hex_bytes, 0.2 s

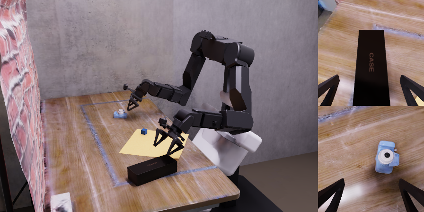R -180 705 1925, -60 80 -1, 0 1 100, 89. L 14 672 1306, -60 70 -39, -56 -1 83, 98. Camera 791, 0 34 94, 100 0 0

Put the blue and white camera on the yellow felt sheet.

84C8A283C79480C8751A47F17F97DA80080080000D
